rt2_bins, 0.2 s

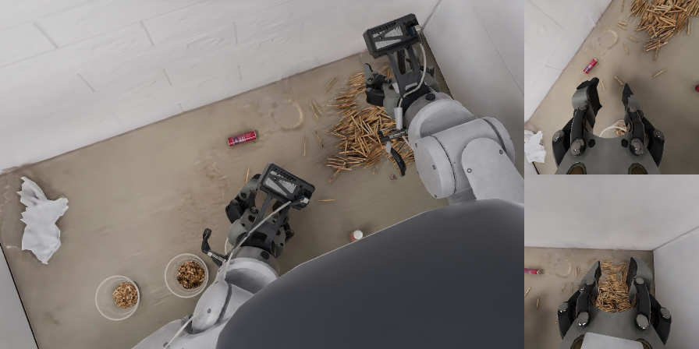R 427 -247 87, 76 0 -65, 0 -100 0, 46. L 309 -17 61, 64 -38 -66, -69 -66 -29, 37. Camera 192 35 1024, 15 -6 -99, -35 -94 0

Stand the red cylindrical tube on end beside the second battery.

0 129 117 129 130 126 126 161 132 127 122 147 146 116 175
